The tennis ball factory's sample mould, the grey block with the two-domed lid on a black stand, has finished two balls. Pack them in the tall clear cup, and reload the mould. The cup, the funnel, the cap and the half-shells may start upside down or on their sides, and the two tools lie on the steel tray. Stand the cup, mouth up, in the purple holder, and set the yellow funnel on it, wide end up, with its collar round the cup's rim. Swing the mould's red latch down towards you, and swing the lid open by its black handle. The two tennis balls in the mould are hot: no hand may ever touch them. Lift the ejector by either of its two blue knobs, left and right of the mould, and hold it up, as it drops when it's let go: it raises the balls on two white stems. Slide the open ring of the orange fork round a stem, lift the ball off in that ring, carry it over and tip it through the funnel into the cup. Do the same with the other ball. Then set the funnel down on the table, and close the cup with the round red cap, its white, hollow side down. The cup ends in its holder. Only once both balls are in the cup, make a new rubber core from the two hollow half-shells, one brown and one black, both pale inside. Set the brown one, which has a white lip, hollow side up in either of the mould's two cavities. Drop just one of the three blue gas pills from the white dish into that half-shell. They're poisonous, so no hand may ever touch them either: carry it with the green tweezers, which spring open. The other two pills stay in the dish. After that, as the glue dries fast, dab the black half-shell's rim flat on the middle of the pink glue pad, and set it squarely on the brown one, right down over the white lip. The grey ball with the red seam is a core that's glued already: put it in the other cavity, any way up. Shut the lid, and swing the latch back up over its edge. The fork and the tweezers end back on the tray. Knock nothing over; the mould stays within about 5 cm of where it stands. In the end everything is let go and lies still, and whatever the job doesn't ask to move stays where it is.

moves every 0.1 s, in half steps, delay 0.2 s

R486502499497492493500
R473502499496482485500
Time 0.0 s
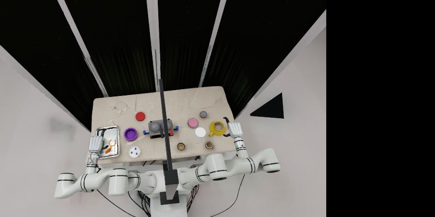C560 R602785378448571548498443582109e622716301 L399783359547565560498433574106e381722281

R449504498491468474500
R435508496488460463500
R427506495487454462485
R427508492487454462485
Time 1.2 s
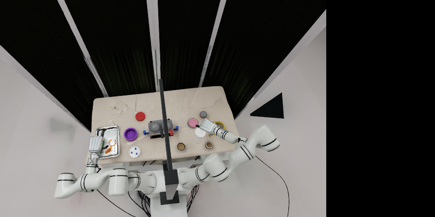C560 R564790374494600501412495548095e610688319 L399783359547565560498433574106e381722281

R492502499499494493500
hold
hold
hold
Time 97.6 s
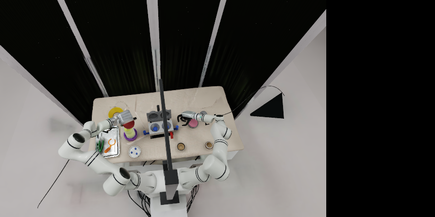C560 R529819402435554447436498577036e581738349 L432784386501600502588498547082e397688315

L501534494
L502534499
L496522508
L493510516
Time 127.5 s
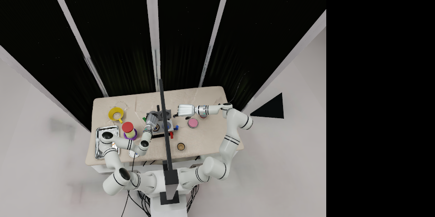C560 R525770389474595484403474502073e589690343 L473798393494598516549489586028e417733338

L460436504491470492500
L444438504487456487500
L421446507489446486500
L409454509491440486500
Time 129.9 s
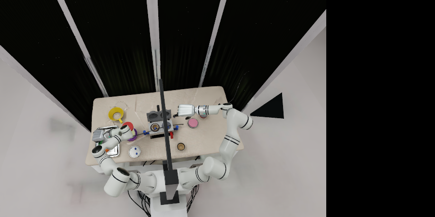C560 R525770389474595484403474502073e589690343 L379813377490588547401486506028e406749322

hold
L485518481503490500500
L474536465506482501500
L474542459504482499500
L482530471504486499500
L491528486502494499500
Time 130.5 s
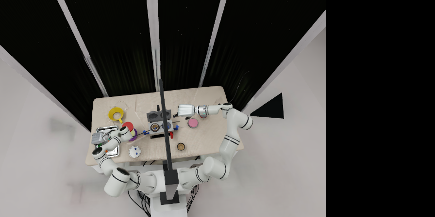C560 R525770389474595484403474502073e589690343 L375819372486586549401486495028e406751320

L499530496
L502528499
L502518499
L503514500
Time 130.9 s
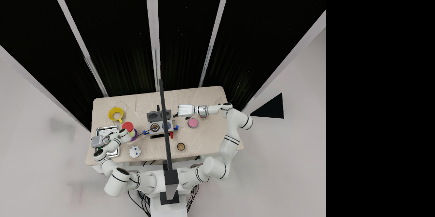C560 R525770389474595484403474502073e589690343 L374824370484586549401487492028e407754318

L501514502
L501516502
L501516502
L503516500
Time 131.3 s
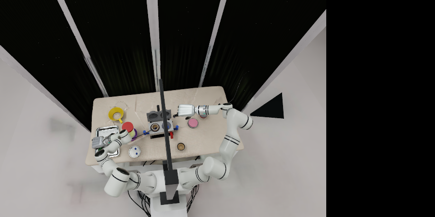C560 R525770389474595484403474502073e589690343 L373827370484586549401487492028e409755318

L504512502
L503506503500500500517
L503502503500500500517
L503502503500500500510
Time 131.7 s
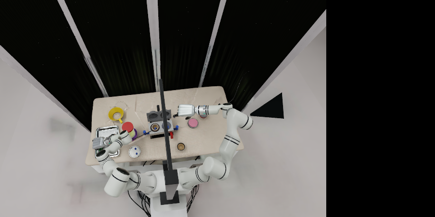C560 R525770389474595484403474502073e589690343 L373829370484586549401486492035e410756318

hold
hold
hold
hold
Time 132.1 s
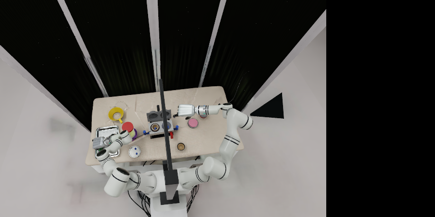C560 R525770389474595484403474502073e590689342 L374829370484586549401486492041e410756319

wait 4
R507492489498506504500 L500486500
R516482479496510508500 L500474500
R528468462494518515500 L494452499500502503500
R535454448492524519500 L491440502501502504500
R543448439489528522500 L489434514503512510500
R545446438489530524500 L492436525504522515500
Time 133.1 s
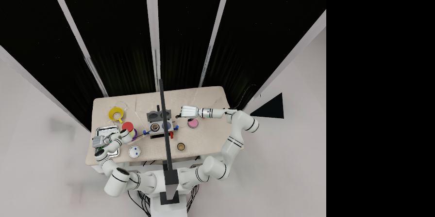C560 R530765384466593484406467512073e594686337 L375823371485586550401486494041e408754318

R535462454492522519500 L502430544503536523500
R522476470494514512500 L514422558504548527500
R509488485497506505500 L541418567504556527500
R503496497 L560416567504560527500
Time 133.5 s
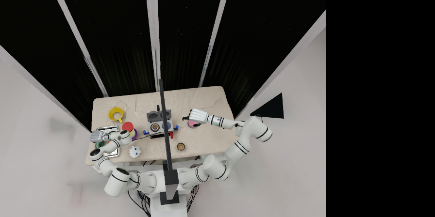C560 R537756372450585486416455530073e601680325 L377807381487582556406473518041e402748318

L587420566503562526500
L602424562500562523500
L614432555499562521540
L619438548501560520540
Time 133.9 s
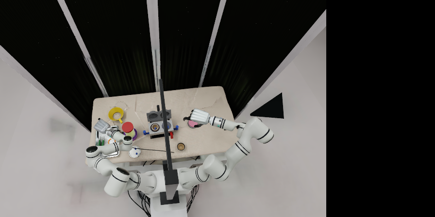C560 R538755372449585486416455531073e601679324 L395792394500580560429458556041e399739320

L628448540498558517523
L633452537500558516509
L634460528500558516505
L636468521500558516500
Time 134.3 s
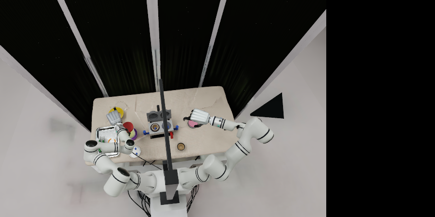C560 R538755372449585486416455531073e601679324 L421781403516581557464451580082e399730325

L641476515500560516500
L643482508500560518500
L644492497499562521500
L645500488500562518500
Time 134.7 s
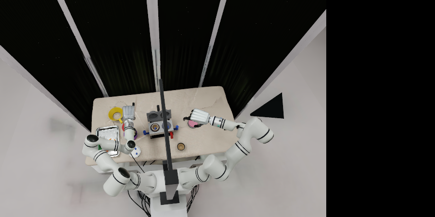C560 R538755372449585486416455531073e601679324 L451776406528584546506450587082e402722330

L639516477499562521500
L634524468499564524500
L624540453497564525500
L615548445497562528500
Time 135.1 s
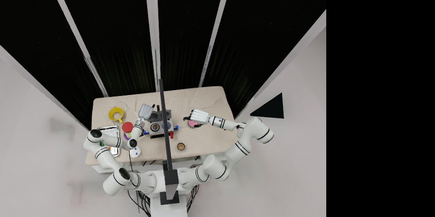C560 R538755372449585486416455531073e601679324 L477777403534588533545454576082e407717334

L600566429494562531500e545482527
L591576418492562532500
L567592407492558535500
L550598400489554534500
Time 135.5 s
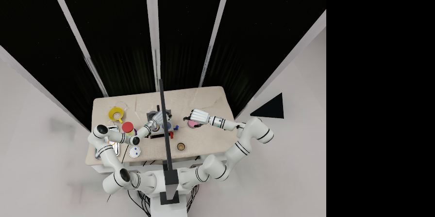C560 R538755372449585486416455531073e601679324 L502791389524596514585472544082e416713340

L527592409488544530500
L515578421490536526500
L506556447494524518500
L504534466496516511500
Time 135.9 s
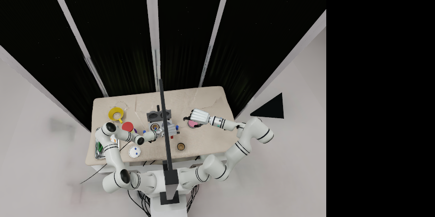C560 R538755372449585486416455531073e601679324 L509809371506600502599494516082e423715343

L500516487499506506500
L501506494
hold
hold
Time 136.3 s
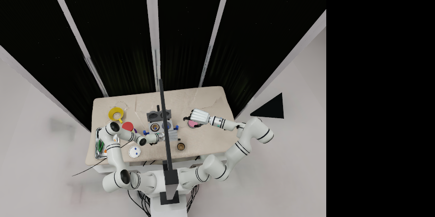C560 R538755372449585486416455531073e601679324 L510813366501600500600499509082e427716344

hold
L523506487500500500496
L550512472502502499500
L552510468
L548518474
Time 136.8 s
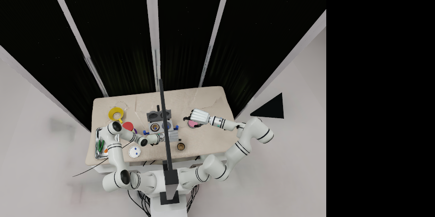C560 R538755372449585486416455531073e601679324 L515814364501600501600499508082e432716345

L549524481498498501500
L546524481
L525514490
L513518494
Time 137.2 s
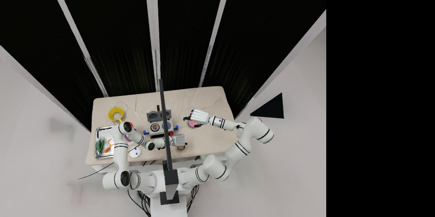C560 R538755372449585486416455531073e601679324 L525818359501600500600499509082e443719347

L509524498
L511526494
L507516497e517510499
L502514499e512508498
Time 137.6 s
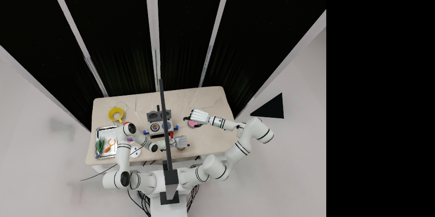C560 R538755372449585486416455531073e601679324 L527822358501600500600499509082e448723346

L500514503
L498516501
L498514501
L499516498
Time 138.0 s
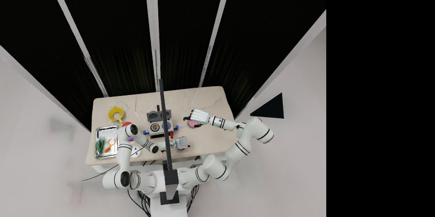C560 R538755372449585486416455531073e601679324 L528825358501600500600499509082e449725346

L499514498
L497508497498498501460
L499502498498498501460
L500500500501500502488
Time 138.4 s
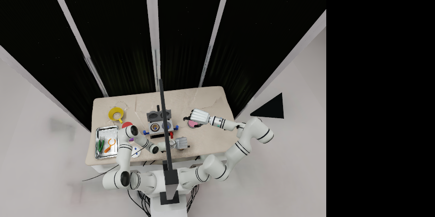C560 R538755372449585486416455531073e601679324 L527827358501600500600499509059e449727346

L500500500501500502488
L500500500500500500488
Le492504499
hold
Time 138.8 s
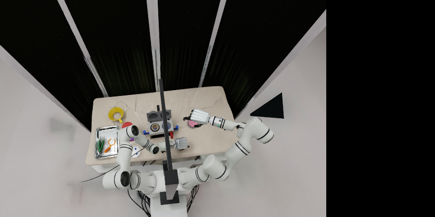C560 R538755372449585486416455531073e601679324 L527827358500600500600500509059e450727346

hold
hold
hold
R494500502495500504500 L500486500
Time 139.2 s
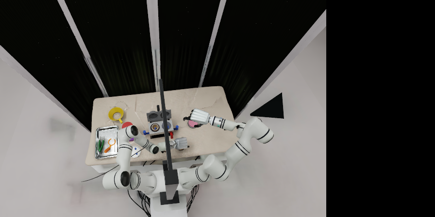C560 R538755372449585486416455531073e601680325 L527828358500600500600500509059e449726346

R487500506488500507500 L500472500
R476502512478500510500 L495446509503500495490
R467504516472502513500 L489430514508498491490
R464504519469500515500 L475424523515496480490
R461502519465500518500 L463426527519494472490
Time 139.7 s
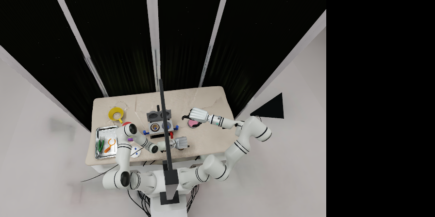C560 R534755374443578474420455540073e600682328 L526818357503600501600497509059e444723346

R456504522461500519500 L448420534524492463490
R453504525457500520500 L441412538527490457490
R447506527454500522500 L430402541532490451490
R443506528451500525500 L426394542537490447490
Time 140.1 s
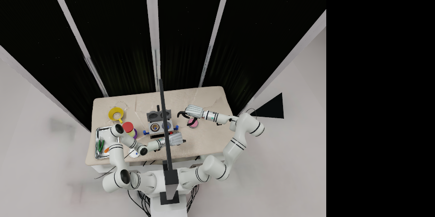C560 R525756378433557453427458554073e596689337 L518802363528595517595470511059e425725342

R439508529446500526500 L422390540540490447490
R438508532445502527500 L422386537538490446490
R439508529446500526500 L422386537537490444490
R440508528445500527500 L424388536537490444490
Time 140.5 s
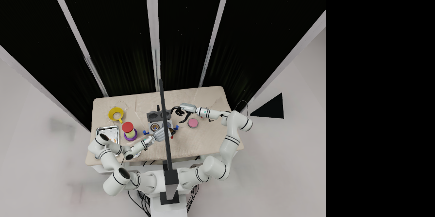C560 R514757385424520438435471571073e590701346 L502779372559570541575434505059e408734332

R445506524452500523500 L436398532534490449490
R452506521460500520500 L443410528529492456490
R467502516473500514500 L463438517519494469490
R479502509486500509500 L475462510513494481490
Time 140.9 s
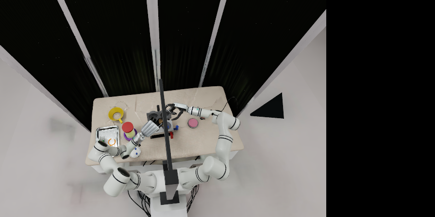C560 R503758391423482438439489579073e583713352 L489759379575534557546412491059e407743326

R490498503494500505500 L488484504505498491490
R496498498 L494494502
hold
hold
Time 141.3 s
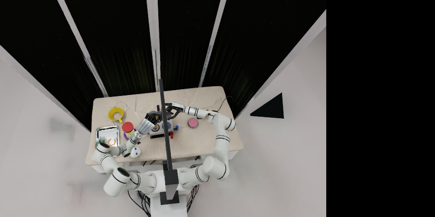C560 R500759392424476440440492579073e580717353 L486754380576525560539409488059e408746326

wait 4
R480494485
R466490474
R474488480
R479492486
R479494486
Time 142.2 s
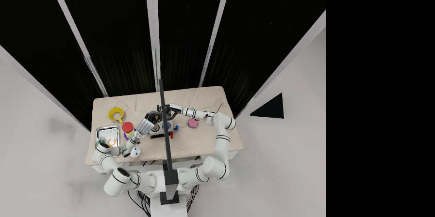C560 R496758388424475439439492579073e580715353 L486754381576524560539409487059e408746326

R479492484
R488494492
R489494493
R489496493
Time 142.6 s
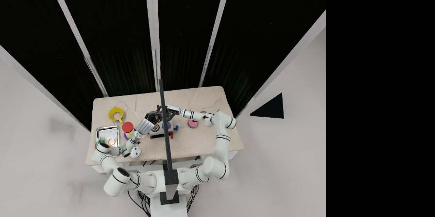C560 R492756385424475440439492579073e579712353 L486754381576524560539409487059e408746326

R488496492
R489496493
R489494493
R491496495
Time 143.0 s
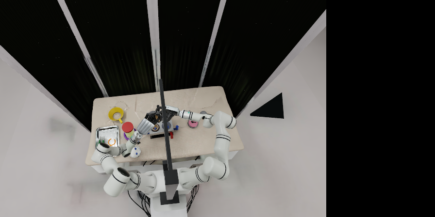C560 R490756383424475440439492579073e579711353 L486754381576524560539409487059e408746326

R495498497500502500462
R499500498500502500462
R501500502500500500485
R501500502500500500485
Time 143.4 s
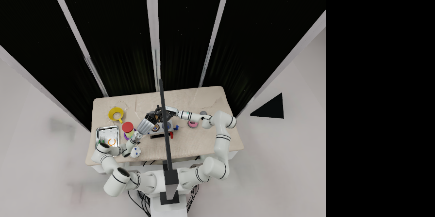C560 R488755382424475440440492580058e579710353 L486754380576524560539409487059e408746326

R501500502502500499485
hold
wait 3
L500500500500500500531
L500500500500500500531
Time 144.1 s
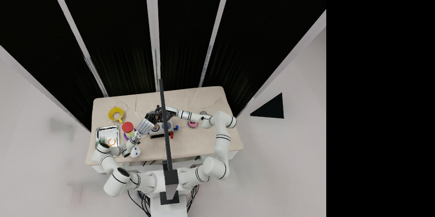C560 R488755382424475440440492579058e579710353 L486754380576524560539409487059e408746326

L500500500500500500516
L502500499500500500505
hold
hold
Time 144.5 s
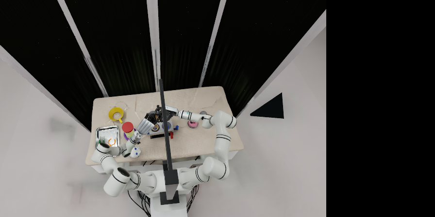C560 R488755382424476440440492579058e579710353 L486754381576524560539409488078e408746325

hold
L491498492
L483494485
L467490475
L456486468
L456488468
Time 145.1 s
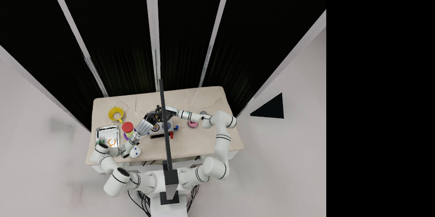C560 R488755382424476440440492579058e579710353 L483753378576524560538408488078e405745324

L462490472
L474494480
L483494488
L493498495
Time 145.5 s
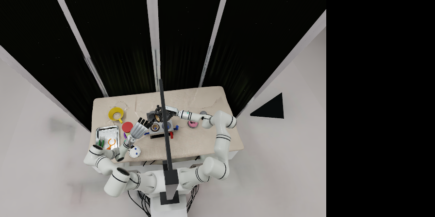C560 R488755382424476440440492579058e579710353 L475751372576524560538409488078e400742321

hold
hold
hold
R515516506509498492490
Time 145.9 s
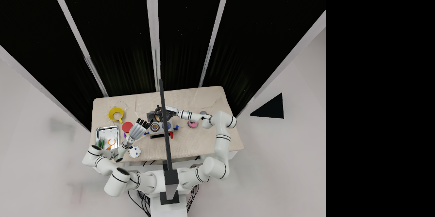C560 R488755382424476440440492579058e579710353 L474750372576524560539409488078e399741320

R533532512517496483490
R559556525533494471490
R580572533545492461490
R589580536548492458490
R587578535547492459490
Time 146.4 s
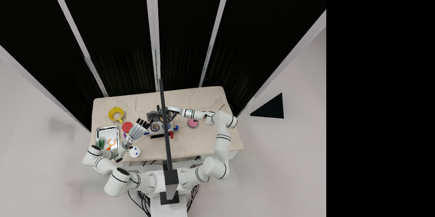C560 R499766386425506434434486574058e580709353 L474750372576524560539409488078e399741320

R576570531541492464490
R568560527536494468490
R546542519524496478490
R530524512513500487490
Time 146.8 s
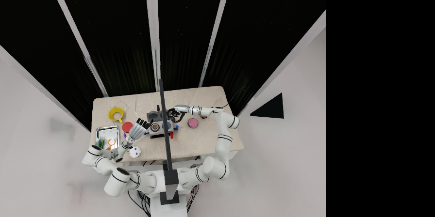C560 R514780393436546438425483564058e582709352 L474750372576524560539409488078e399741320

R512510506506500495490
R506504501
hold
hold
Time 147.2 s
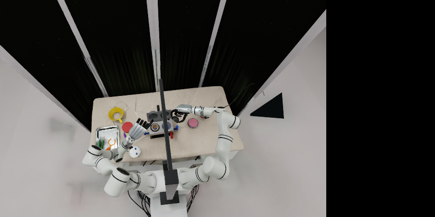C560 R518783394439553440424483563058e583708352 L474750372576524560539409488078e399741320

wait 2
R522520508511498488490
R541538516524496478490
R550544521527496476490
R549544519525496477490
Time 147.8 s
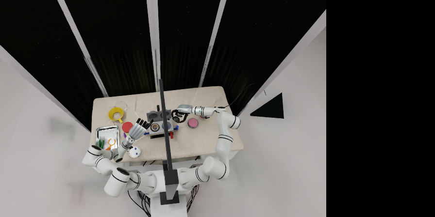C560 R521786395443559443422484560058e583709352 L474750372576524560539409488078e399741320

R549546519525496477490
R548546518525496477490
R548546518527496476490
R548542518527496476490
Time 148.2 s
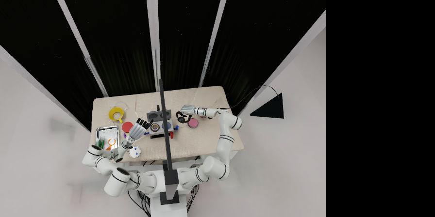C560 R531796399458579455417486554058e585709351 L474750372576524560539409488078e399741320

R546540519525498477490
R545542520525498480490
R546544519525498480490
R545546517525496477490
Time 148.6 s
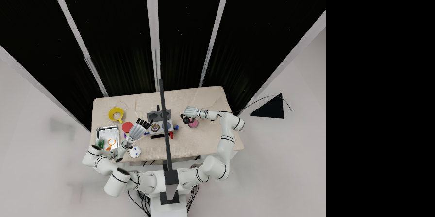C560 R541806403475593472413491548058e588710349 L474750372576524560539409488078e399741320

R542544517524496478490
R537538514522498482490
R526526510514500489490
R515524506509500492490
